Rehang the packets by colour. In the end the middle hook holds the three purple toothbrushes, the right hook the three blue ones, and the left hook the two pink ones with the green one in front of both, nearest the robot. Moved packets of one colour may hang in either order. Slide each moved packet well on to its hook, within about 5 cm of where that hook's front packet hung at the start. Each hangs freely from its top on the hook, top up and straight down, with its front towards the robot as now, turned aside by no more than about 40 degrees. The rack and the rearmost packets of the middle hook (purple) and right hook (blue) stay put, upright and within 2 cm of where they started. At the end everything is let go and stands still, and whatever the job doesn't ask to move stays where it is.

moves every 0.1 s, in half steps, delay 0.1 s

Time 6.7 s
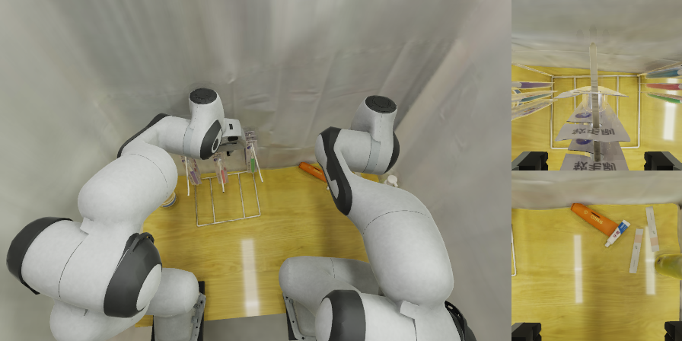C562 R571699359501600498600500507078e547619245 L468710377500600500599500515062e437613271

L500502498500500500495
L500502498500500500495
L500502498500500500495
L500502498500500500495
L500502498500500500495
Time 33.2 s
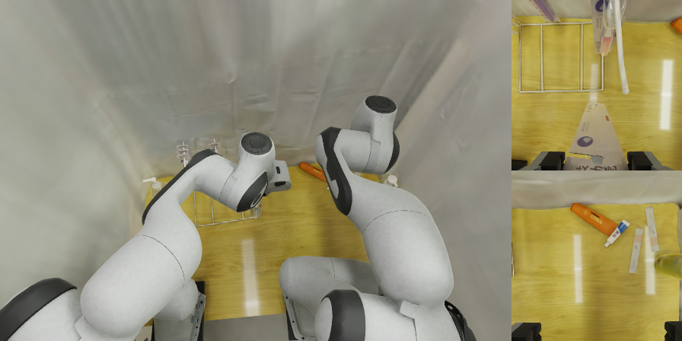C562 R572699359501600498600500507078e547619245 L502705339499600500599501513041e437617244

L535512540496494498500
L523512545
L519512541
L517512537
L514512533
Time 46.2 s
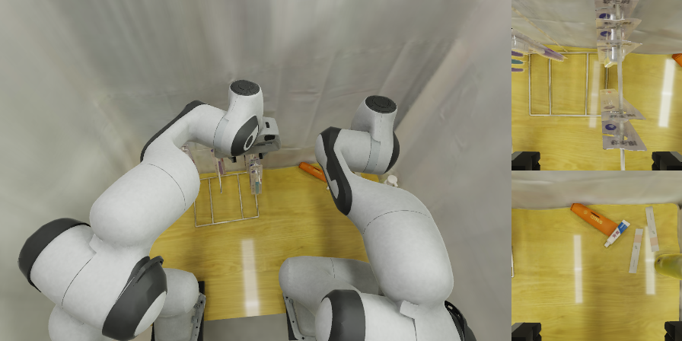C562 R572699359501600498600500507078e547619245 L490696367499600492599502516074e440613266

L416504510494502494500
L409502512494502494500
L428500509496502494500
L427500511496502494500
L423498511496504496500
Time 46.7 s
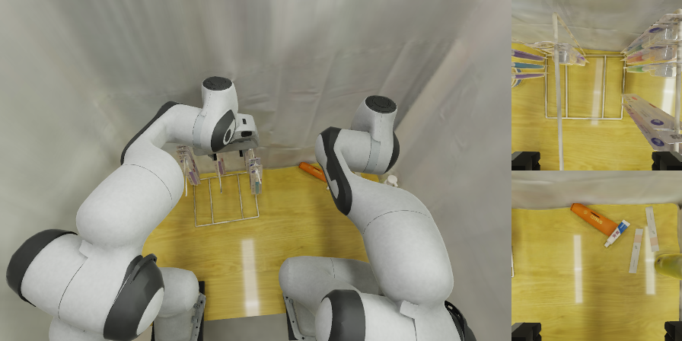C562 R572699359501600498600500507078e547619245 L476697369500600490599501516074e438613264

L411498514494504496500
L427498511494504496500
L421500513496504498500
L417500516496504500500
L405500519496504500500
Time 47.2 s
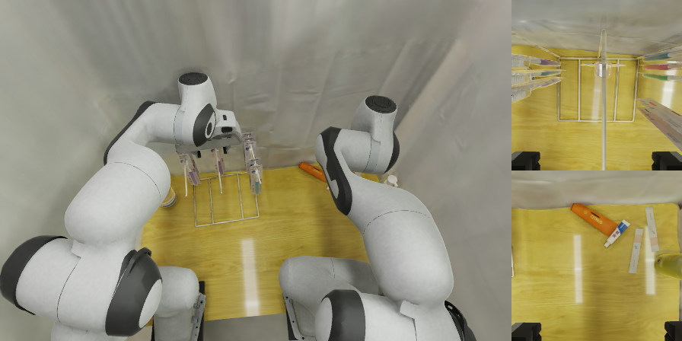C562 R572699359501600498600500507078e547619245 L463697372502599489599500516074e437613264

L423500513496504500500
L421502513496504498500
L417504514494506498500
L421504513494506500500
L424510509494504500500
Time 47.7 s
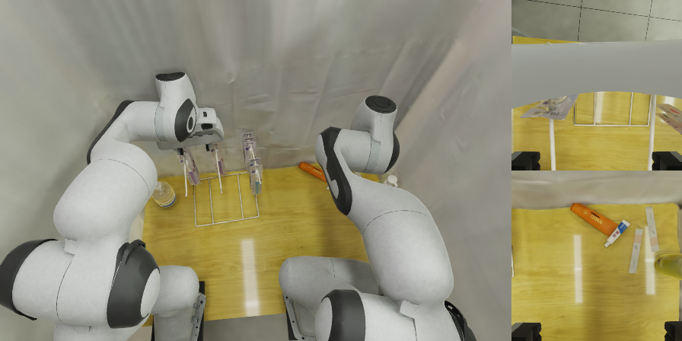C562 R572699359501600498600500507078e547619245 L448696374502599488599500516074e436613265

L432516507494504498500
L448530502494504498500
L460544499494506498500
L474540502496506500500
L483544509
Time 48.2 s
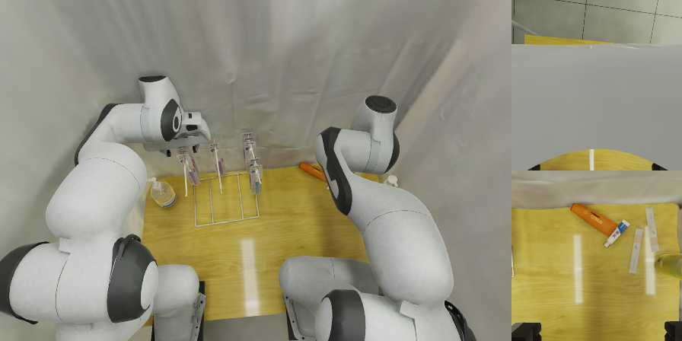C562 R572699359501600498600500507078e547619245 L440699373502599485599500516074e435613265

L487542515
L487542517
L489540519
L489538521
L491534521
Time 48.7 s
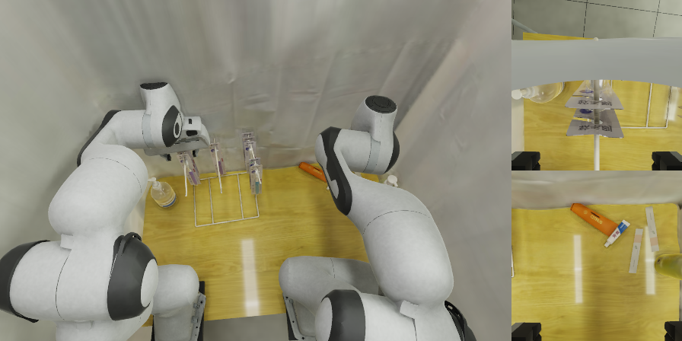C562 R572699359501600498600500507078e547619245 L439704372502599486599500516074e435613266

L491532521
L491530521
L491528521
L492526523
L494524522
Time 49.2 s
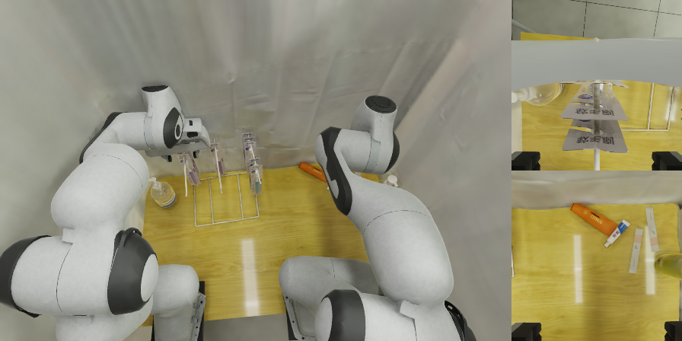C562 R572699359501600498600500507078e547619245 L439706373502599486599500516074e435613268

L493522520
L493518519
L493518519
L493516519
L493516519
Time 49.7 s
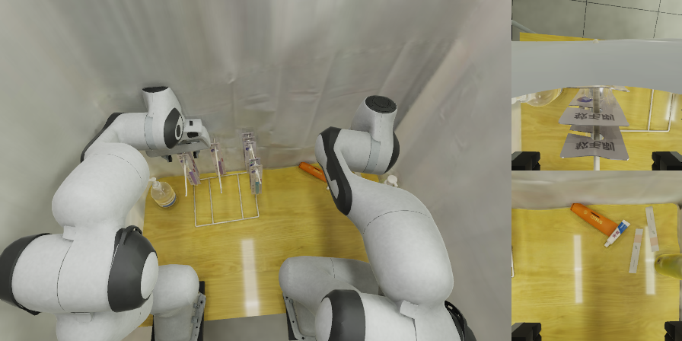C562 R572699359501600498600500507078e547619245 L439707374502599486599500516074e435613269

L493514517
L495510514
L495504512
L499496508
L500494504
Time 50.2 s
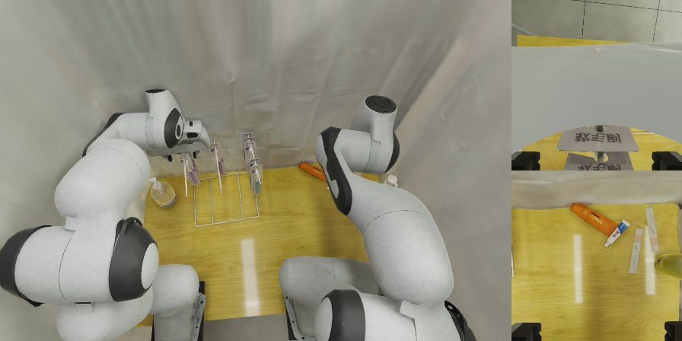C562 R572699359501600498600500507078e547619245 L438710376502599485599500514074e434613272

L502494500
L502496496
L502498494
L500498494
L500498494
L500498494
L500498494
L500498494
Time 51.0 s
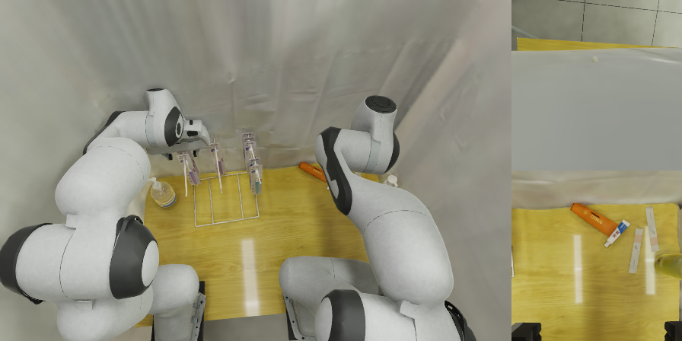C562 R572699359501600498600500507078e547619245 L438709376502599485599500514074e434613272

L500498496
L500498496
L500498496
L500498496
L500498496
L500498498
L500498498512498501500
L500498500524498504500
L500498500536498506500
L500502496543498507500
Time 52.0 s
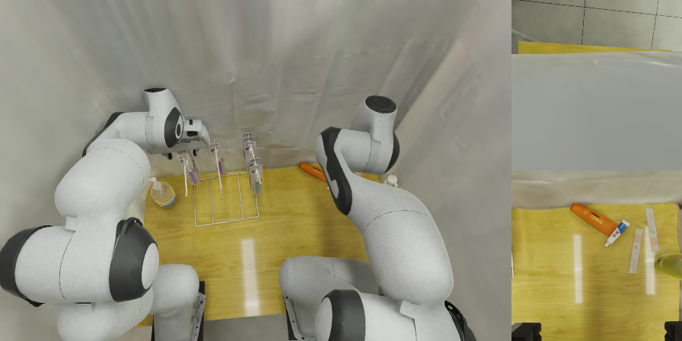C562 R572699359501600498600500507078e547619245 L438709378501600492599500514074e435613269

L499502490545498507500
L499502488547498507500
L499502488534498506500
L501502488520498505500
L501502492510496501500
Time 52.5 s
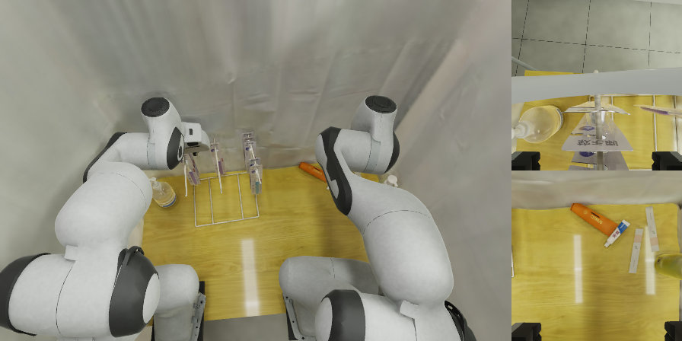C562 R572699359501600498600500507078e547619245 L438709377498599514599500513074e436614260

L504502498506496502500
L504502504506496500500
L504504504506498500500
L504504502
L504504500
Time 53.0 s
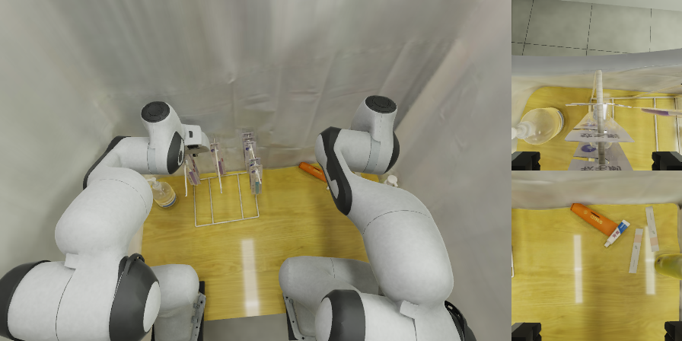C562 R571699359501600498600500507078e547619245 L438709377497599517599500514074e437614258

L504502498
L504500498
hold
hold
hold
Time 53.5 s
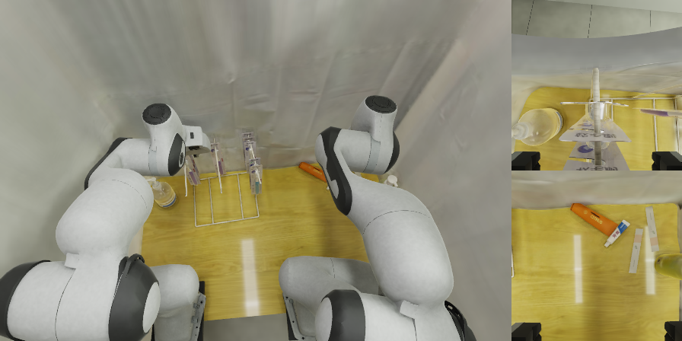C562 R571699359501600498600500507078e547619245 L438709377497598517599500514074e437614258

hold
hold
hold
hold
hold
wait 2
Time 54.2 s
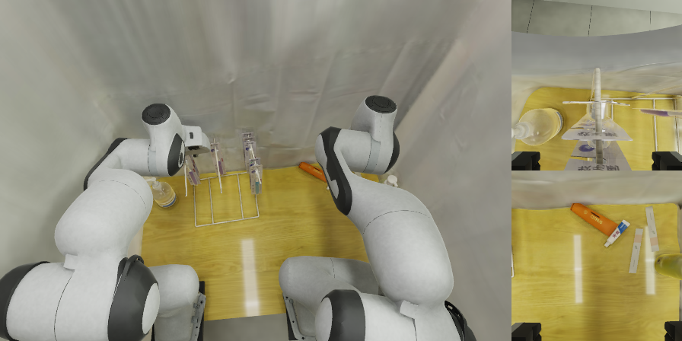C562 R571699359501600498600500507078e547619245 L438709376498598517599500514074e437614258

L500500500500500500495
L500500500500500500495
L500500500500500500495
L500500500500500500495
L500500500500500500495
L500500500500500500495
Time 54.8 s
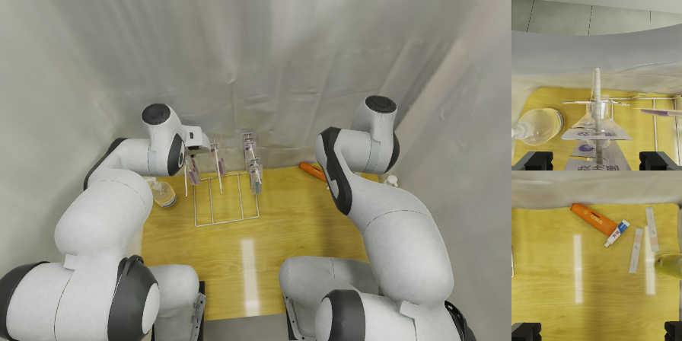C562 R571699359501600498600500507078e547619245 L438709376498598517599500514058e436614258

L500500500500500500495
L500500500500500500495
L500500500500500500495
L500500500500500500495
L500500500500500500495
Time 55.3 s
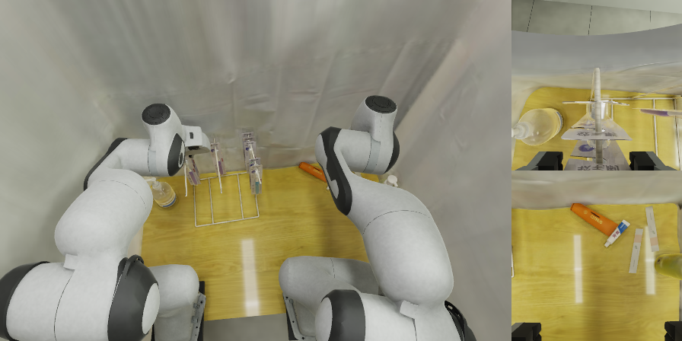C562 R571699359501600498600500507078e547619245 L438709376498598517599500514042e436614258

L500500502500500500495
L500500502500500500495
L500500502500500500495
L500500502500500500495
L500500502500500500495
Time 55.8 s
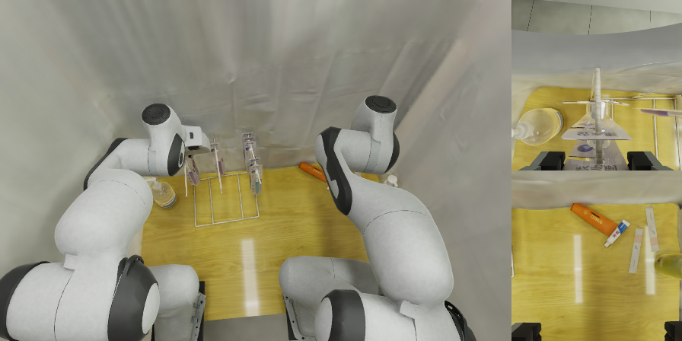C562 R571699359501600498600500507078e547619245 L438709376498598517599500514041e436614258

L500502500500500500507
L500506500
L501504488498500500500
L504502478
L508500463496500500500
L511500449494500500500
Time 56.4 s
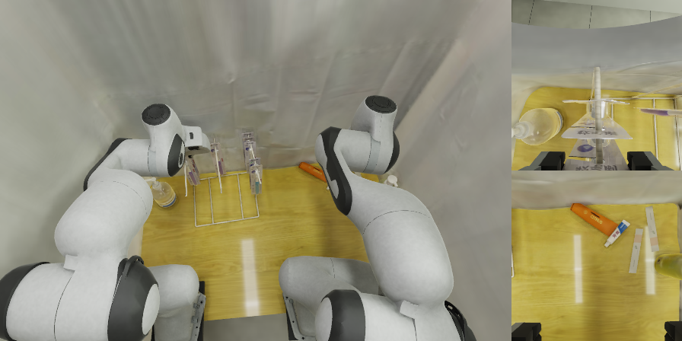C562 R571699359501600498600500507078e547619245 L438709376497598518599500514041e437614256

L512498439492500499500
L514498435492498499500
L516498435492498497500
L518498437492498497500
L518498437492498495500
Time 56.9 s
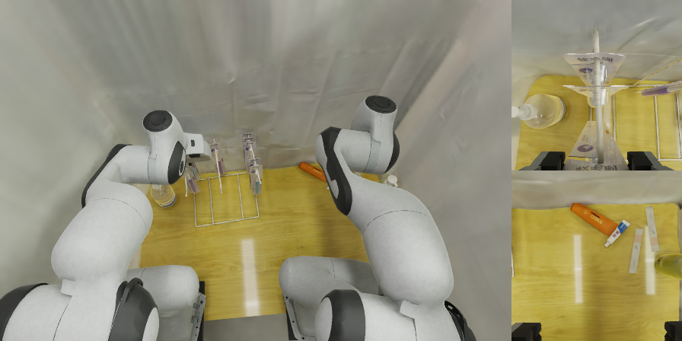C562 R571699359501600498600500507078e547619245 L440708367496599514599502513041e437616248

L518498439492496495500
L518498439494496494500
L520498439494496494500
L520498437493498492500
L520498437493498492500
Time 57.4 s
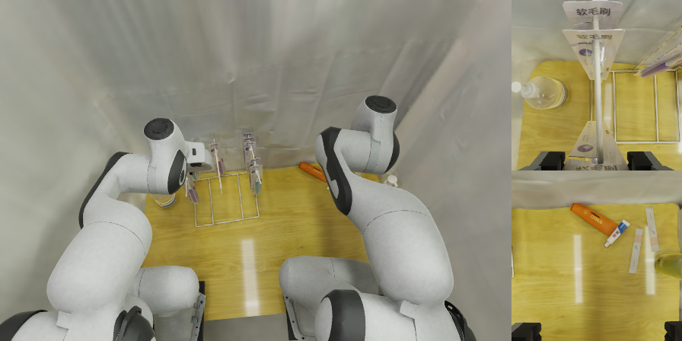C562 R571699359501600498600500507078e547619245 L441708358496599511599503514041e437619239

L520498437493498492500
L520498437493498492500
L520498437492498495500
L520496437492498495500
L520496439493498492500
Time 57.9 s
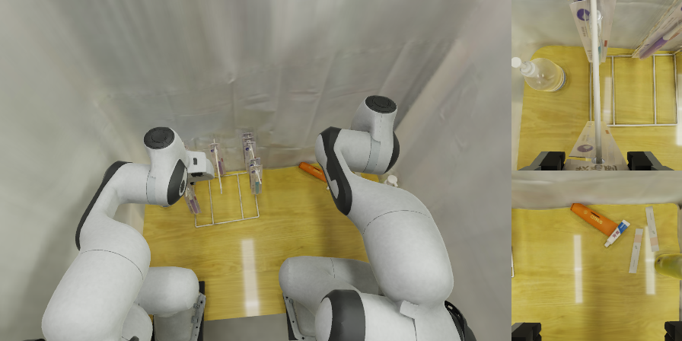C562 R571699359501600498600500507078e547619245 L443707348496600507599503514041e436624230

L520496439493498492500
L520496439493498492500
L520496439493498492500
L526498434495498492500
L529498432495498492500
